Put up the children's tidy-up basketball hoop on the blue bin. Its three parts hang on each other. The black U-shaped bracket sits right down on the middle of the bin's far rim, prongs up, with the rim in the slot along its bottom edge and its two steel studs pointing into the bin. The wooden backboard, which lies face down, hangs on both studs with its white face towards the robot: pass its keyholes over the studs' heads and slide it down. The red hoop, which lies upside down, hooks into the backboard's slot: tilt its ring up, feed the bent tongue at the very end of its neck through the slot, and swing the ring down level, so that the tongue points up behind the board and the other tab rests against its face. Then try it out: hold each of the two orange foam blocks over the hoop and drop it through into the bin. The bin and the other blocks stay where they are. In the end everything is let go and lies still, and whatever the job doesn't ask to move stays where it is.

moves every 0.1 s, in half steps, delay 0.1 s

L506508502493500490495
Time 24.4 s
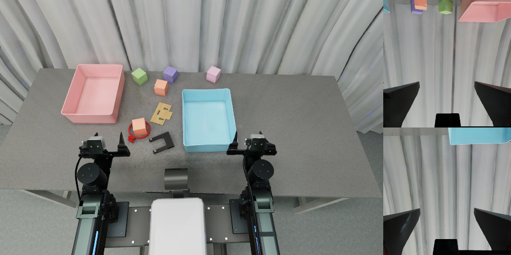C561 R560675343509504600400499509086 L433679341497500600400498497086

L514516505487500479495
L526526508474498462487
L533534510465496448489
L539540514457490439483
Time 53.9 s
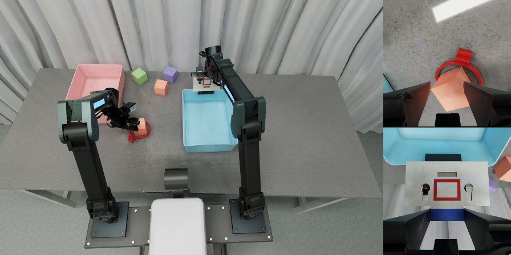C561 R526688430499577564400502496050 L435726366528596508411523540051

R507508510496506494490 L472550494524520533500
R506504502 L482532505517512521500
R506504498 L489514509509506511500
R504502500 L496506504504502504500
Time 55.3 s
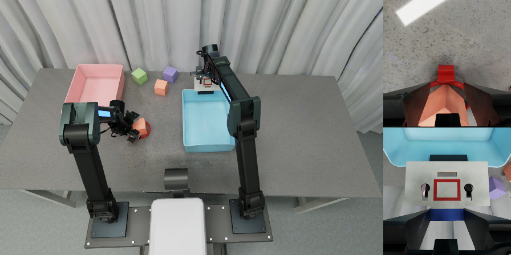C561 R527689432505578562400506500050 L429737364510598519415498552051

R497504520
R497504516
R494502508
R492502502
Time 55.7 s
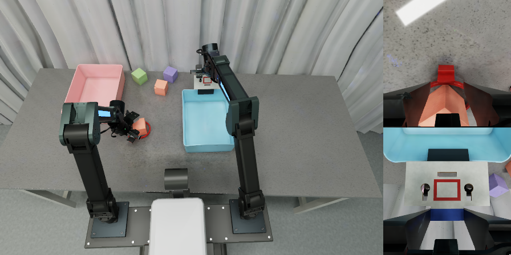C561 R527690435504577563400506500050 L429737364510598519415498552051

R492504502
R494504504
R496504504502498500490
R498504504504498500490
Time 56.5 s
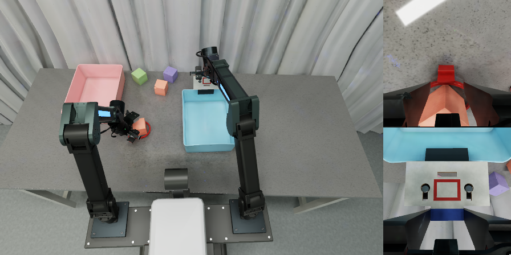C561 R526692435504573568400505500050 L429737364510598519415498552051

R498502496530498502490
R498508498522498501490
R500508496516498499490
R500504496514498499490
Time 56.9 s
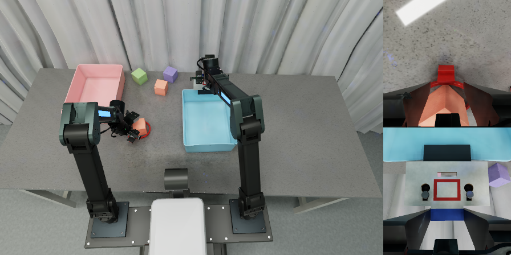C561 R527694433503561579400504501050 L429737364510598519415498552051

R498500498516500499490
R498502498512500501490
R498500498506498500490
hold
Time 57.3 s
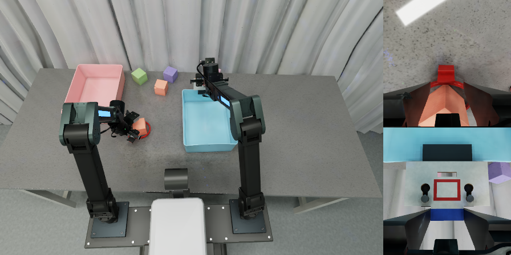C561 R527695432504555584400504502050 L429737364510598519415498552051

R498502496
R498502496
R496502496
R496502498
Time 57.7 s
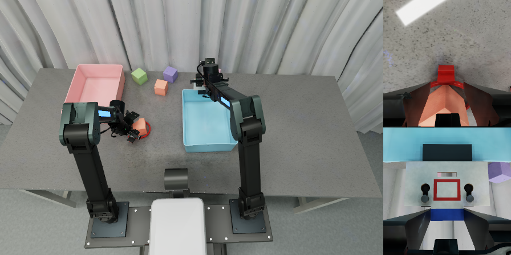C561 R527695432504554584400504502050 L429737364510598519415498552051

hold
L498510500
L498518500
L498522498498502502500
L498520498
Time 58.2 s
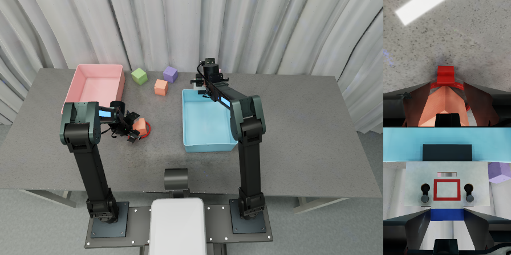C561 R527695432503554584400504501050 L429738364510598520415498552051

L498512500
L500512502
L500516502
L500518500
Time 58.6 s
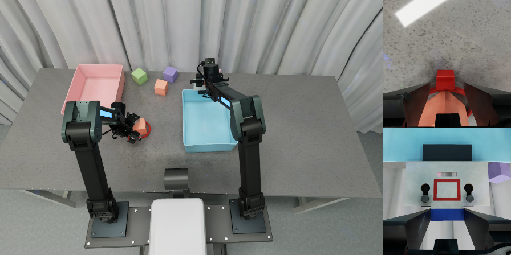C561 R527695432503554584400504501050 L429741364509598519415498553051

L500512500
L502506500
L502504498
L500504498500498500460
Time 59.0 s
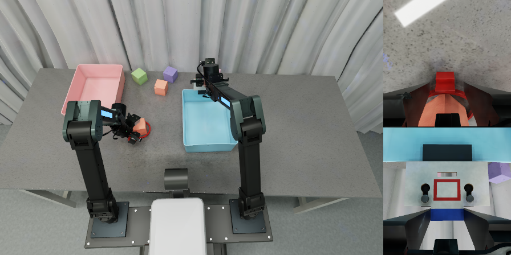C561 R527695432503554584400504501050 L429742364509598519415498553051

L500504498500498500460
L500504498498500500464
L500502498498500500474
L500502498498500500473
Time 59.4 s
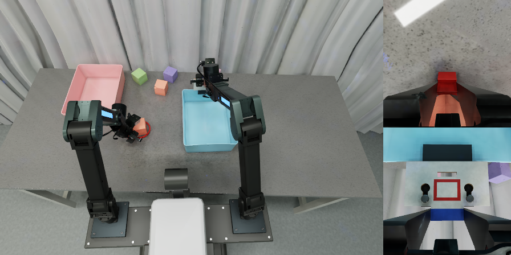C561 R527695432503554584400504501050 L429743364509598519415498553028

L500502496498500500473
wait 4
R500500500500500500519
R500500498500500500519
R500498500500502500515
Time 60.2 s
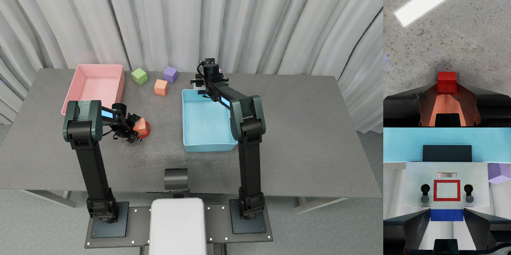C561 R527695432503555584400504501059 L429743364509598519415498553028

hold
hold
hold
hold
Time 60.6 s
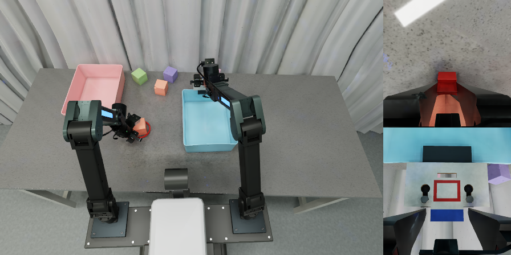C561 R526695432503555584400504501067 L429743364509598519415498553028

R505488488 L498486500
R506478474 L500470500
R493462451498482498492 L500446500
R478446439496460496492 L499428510
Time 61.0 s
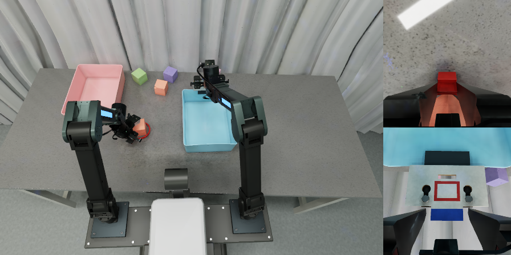C561 R526694428502557582400505499065 L429740362509598516415500553028

R450442433494440496482 L499420514508500500490
R438450432492430492486 L499420510
R426460430489426489481 L519422521522500495490
R420462431489426489487 L540424530541500490490
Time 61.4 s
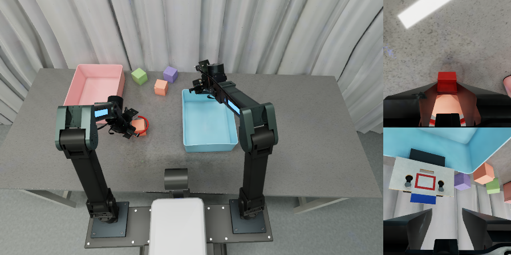C561 R518685416474562574408506463044 L429727363509598519415498553028

R414468435490428491493 L575440551561500484490
R414476437488428493500 L596454568575500480490
R425492451490438493500 L606462578583498481490
R438504462490448493500 L605460584587496479490
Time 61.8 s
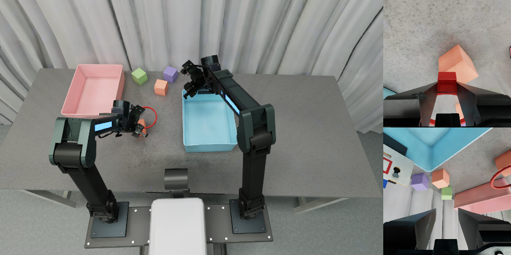C561 R501680407449569551434505425035 L443723368517585549416487552028

R459508480494466496500 L601456586587494479490
R475506488498476498500 L599452582587494479490
R488500497502488500500 L584448571577496481490
R496494502502494502500 L571442558567496480490
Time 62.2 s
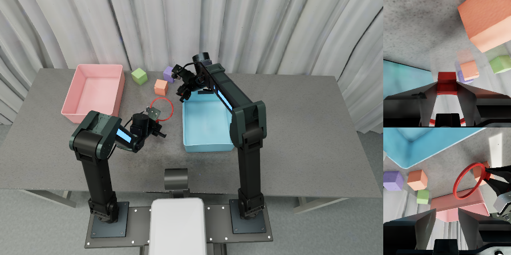C561 R493682404442573536450503413035 L461725379523557579414474544028

R498492504 L546446543551496485490
R498492504 L530450532537496488490
R498492504 L515458521525496491490
R498492506 L503468514514496493490
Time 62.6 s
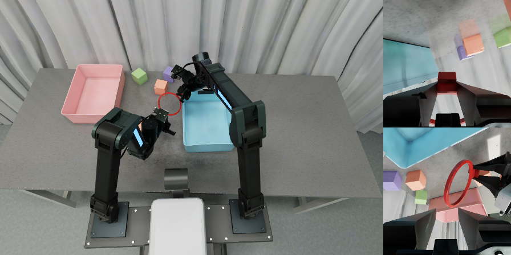C561 R493682404442574534452503412035 L472723387526530592412469535028

R498494504 L501472510510498495490
R500498504 L501474510508498494490
L501476510508498494490
L501476510508500494490
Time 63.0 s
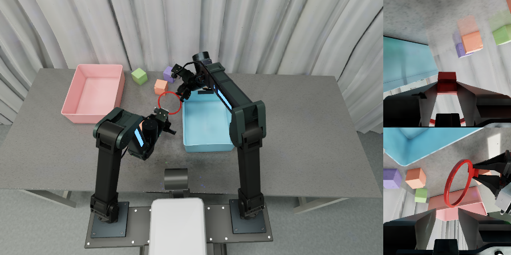C561 R492681404441573535453503412035 L472722388526528592411469534028

L502480506508500496490
L502486504
L500492502
hold
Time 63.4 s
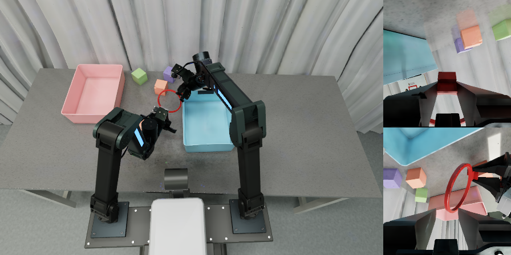C561 R492681404441573535453503412035 L473720389526524593411469533028

hold
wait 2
R490516505500504500500
R481534513
R479540513498506498500
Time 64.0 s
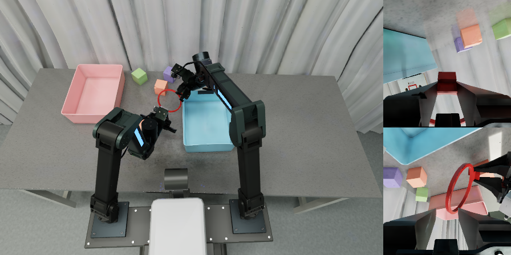C561 R491682405440572536452504412035 L473719389526524594411469533028

R481536509498504498500
R490518505
R498506504
R502502502498504498466
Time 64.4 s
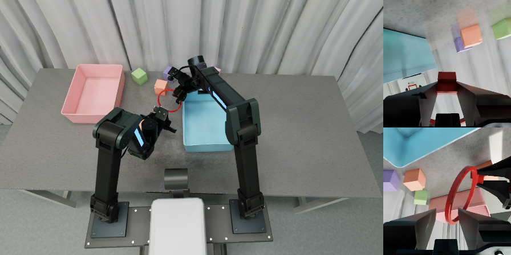C561 R488688407441572536452503413035 L473719389526524594411469533028

R502504500498504498466
R502504500498502498481
R504504502500504498491
R504504502500504496491
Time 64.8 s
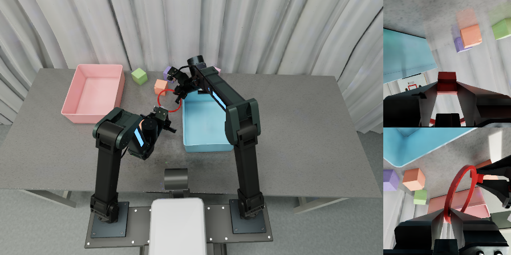C561 R488687406440572535452503413010 L473719389526524594411469533028

R504504502500502498491
R506502502 L500498502500500500523
L500498502500500500523
L500500500500500500519
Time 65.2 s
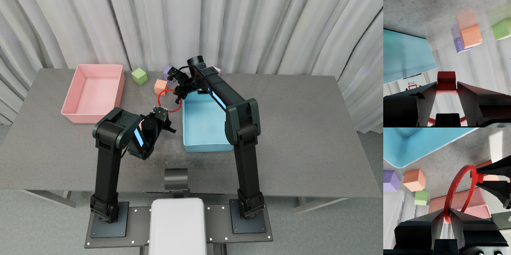C561 R488688407442573536450504413010 L473719389526524593411469533039

R494498496
R496498496
R496498496
R496498498
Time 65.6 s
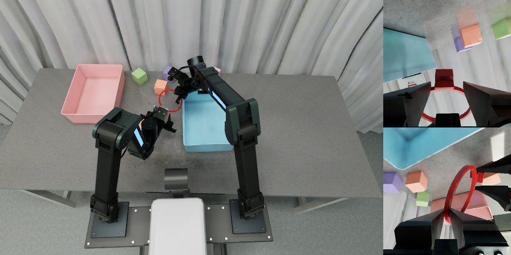C561 R489688407443573537450504413010 L473719389526524594411469533050

R498498498 L495496482
L490488463
R514484503510494495491 L459474446502500500506
R528470506523488491491 L434462438502502498506
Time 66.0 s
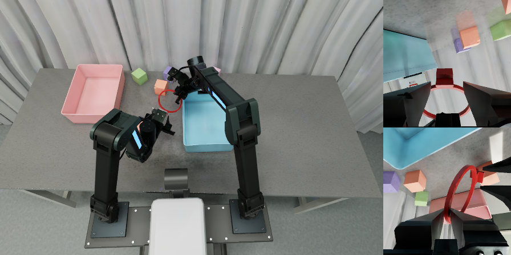C561 R488688406442573536451504413010 L470718384526525593411469533052

R566454510543478483491 L404458466502502498512
R593446514560468475491 L392460496502502500509
R611454517570462472491 L409482547500504502513
R613468515572458472491 L435502586496506502509
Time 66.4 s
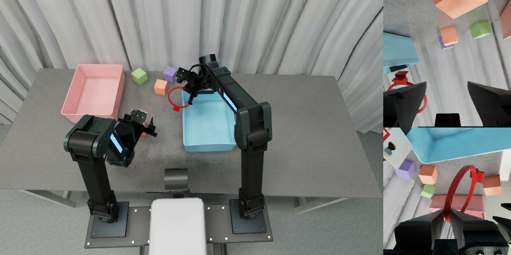C561 R498681406442569544463526411010 L453710380524522594410469530064

R609486516572456472491 L467520610492506500513
R607496522572456472491 L489530618488504497510
R584510531564462474491 L509542619478498493509
R562520538555466477491 L517550619473492490505
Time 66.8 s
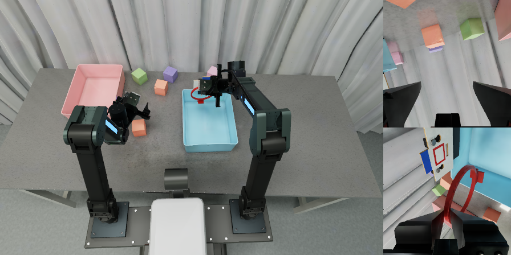C561 R522678408440555558496570428010 L444711404525525594410470531082

R524514533537476486491 L527560614469490488500
R502508526521486491491 L536566608467488486500
R495496516510494497491 L546570599467486484500
R496494506 L553574593469486484500
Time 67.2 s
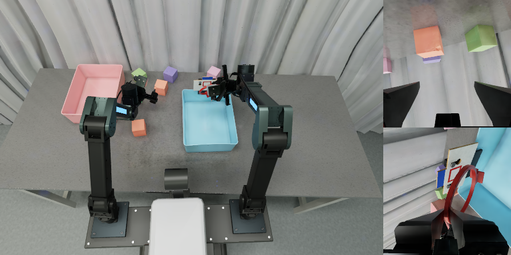C561 R528681413437548561510583445010 L450719428521537590406481530086

R496498502 L552570571473488486500
L545564551475488486500
L530546534481490491500
L521536519486494493500
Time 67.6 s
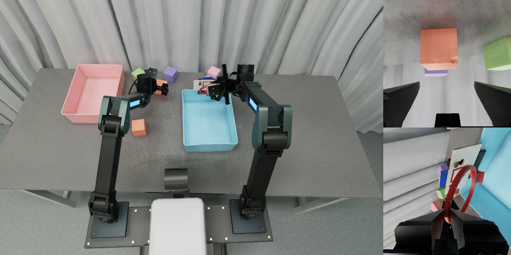C561 R527681413437548561511583446010 L461729442519548586404492525086

L510524507492496496500
L502516500494498498500
L500508500
L500506500
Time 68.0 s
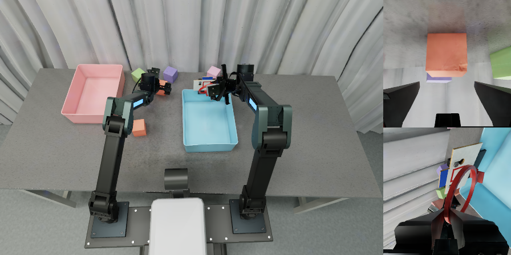C561 R527681413437548561511584446010 L463731443518551584403495524086

L500508498
L500508498
L500506500
L500504500
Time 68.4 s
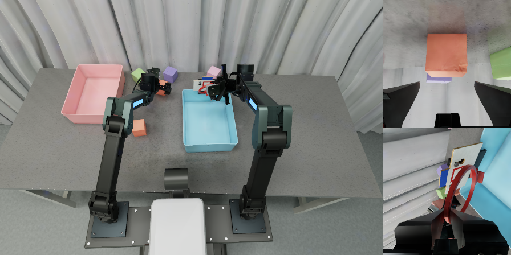C561 R527681413436548561511584446010 L463732443518552584403496524086

hold
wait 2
R494496506496502498491
R487492511494502498491
R491496512494504498491
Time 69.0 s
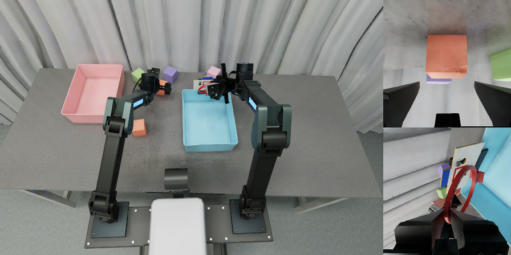C561 R526680414436548560511583446010 L463732443518552584403496524086

R499502510494504498491
R505502512
R505500512498500500491
R510502509
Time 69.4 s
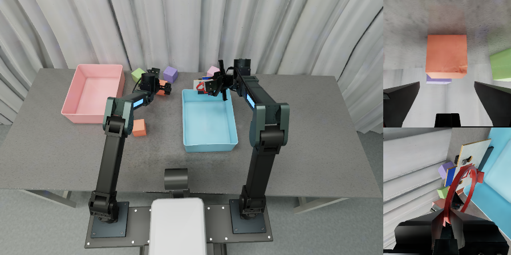C561 R524678417437549560511582444010 L463732443518552584403496524086

R516502505
R516502503
R512502501
R506500502
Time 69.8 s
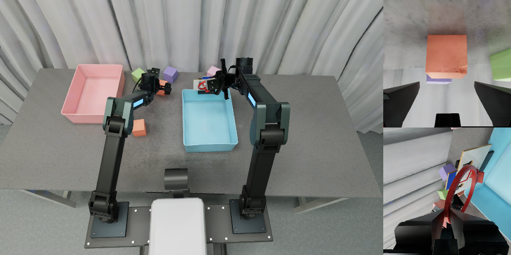C561 R526678418436549560511582444010 L463732443518552584403496524086

R502500506
R500498508500516502491
R496496508500532508491
R496494508499542512491
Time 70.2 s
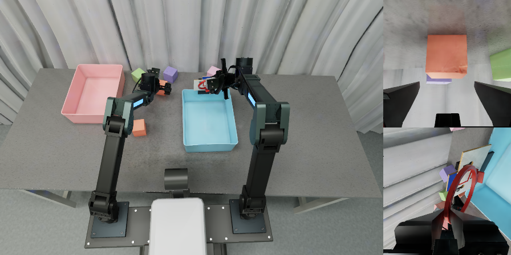C561 R526679419439549563507582443010 L463732443518552584403496524086

R495492510501542514491
R504492508502528508491
R506492506502514504491
R506494502
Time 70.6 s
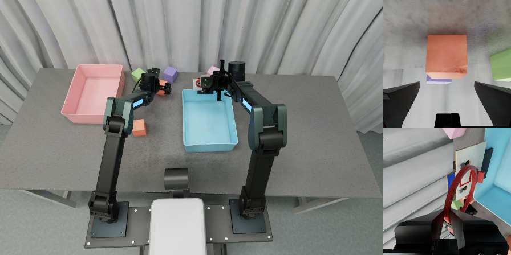C561 R524679419449546573492582443010 L463732443518552584403496524086

R506496502
R506496502
R506496500
R504498500
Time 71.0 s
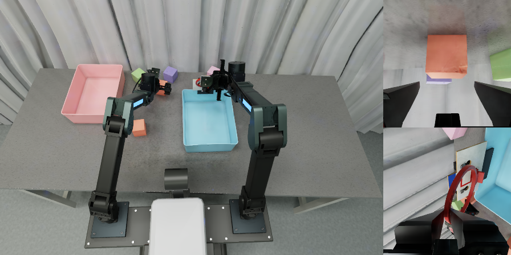C561 R525678420450545574490582443010 L463732443518552584403496524086

hold
hold
hold
hold
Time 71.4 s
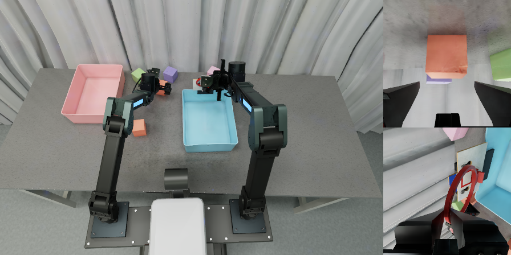C561 R525678420451545574490582444010 L463732443518552584403496524086

R500498504
R496496508498502500491
R496494508502502500491
R498496506508502498491
R496502498514500499491
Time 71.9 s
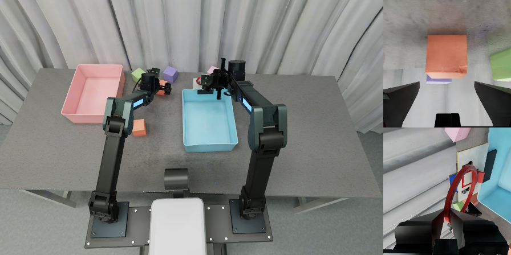C561 R525677420452544576489583445010 L463732443518552584403496524086

R498502492516500499491
R499498488522500501491
R499498486524498499491
R499500488524498499491
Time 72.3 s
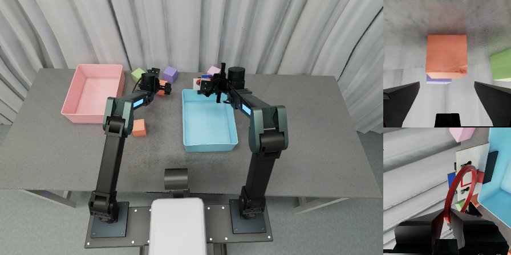C561 R525679417452537580488587453010 L463732443518552584403496524086

R499500488526500500491
R497502486526500500491
R499504486526500500491
R499504488524500499491
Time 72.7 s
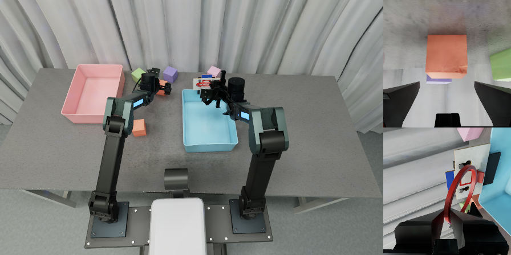C561 R525681413452525584488593466010 L463732443518552584403496524086

R499506490522500499491
R498504492518500499491
R498504494516500499491
R500504494516500499491
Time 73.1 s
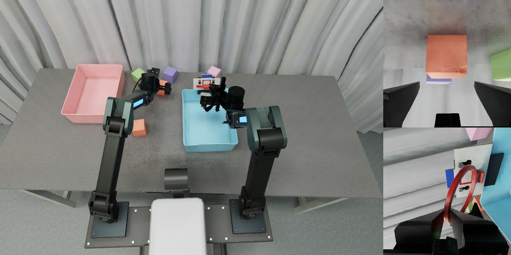C561 R525683410452515586488596476010 L463732443518552584403496524086

R500504492516500499491
R498504494514500499491
R498500498508500498491
hold
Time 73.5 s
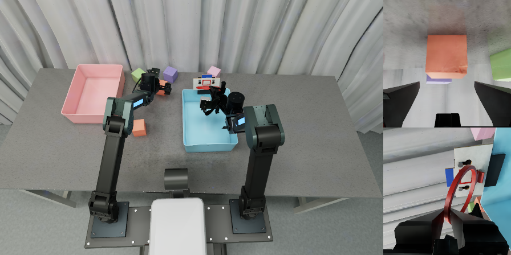C561 R526685408452508587487598483010 L463732443518552584403496524086

hold
hold
hold
hold
hold
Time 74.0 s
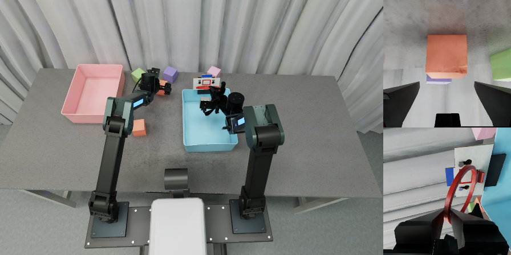C561 R525685408451508587488598484010 L463732443518552584403496524086

hold
hold
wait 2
R502508496506500500514 L500516506
R502516492510500501508 L501530512
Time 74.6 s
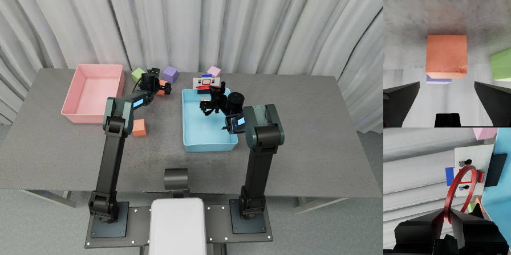C561 R525685408451507587488598486011 L463732443518552584403496524086

R499532480504496496506 L501546514
R498544470496494494500 L503550514
R498560466494492492500 L501538510
R500570464495492490500 L502526506
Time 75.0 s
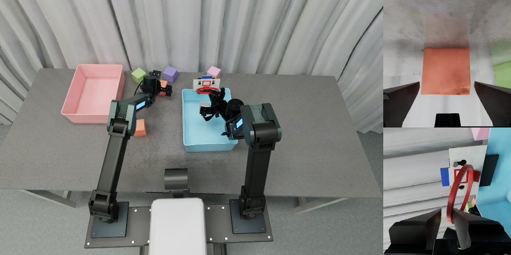C561 R525691404450505587491599489018 L464741446518552584403496524086

R500552474496494492500 L502510504
R497544482496494494513 L500504502
R497544484496496494513
R499544484492496494506 L500504498
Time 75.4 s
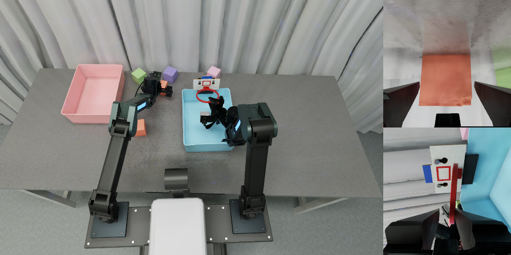C561 R525699401449508585496599488024 L464742447518551584403496524086

R505524478494496496508 L500504498
R510510475496498498508 L498504498
R510506475496498498505 L500504498
R505500478
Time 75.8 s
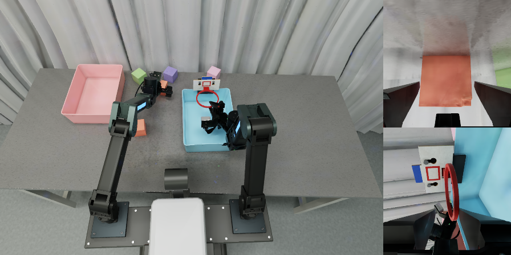C561 R527704397449512585500599486037 L464743447518552584403496524086

R503502484
R503502486
R503500484
R505500482
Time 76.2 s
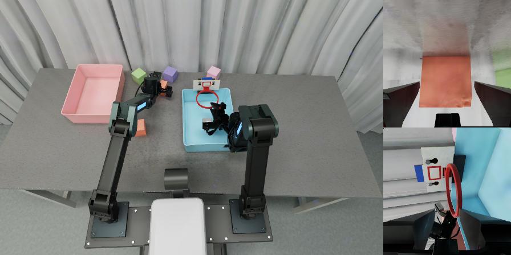C561 R528703395449512585500599486038 L464743447518552584403496524086

R505500482
R503502486
R498504492 L500500500500500500460
R496506494 L500500500500500500460
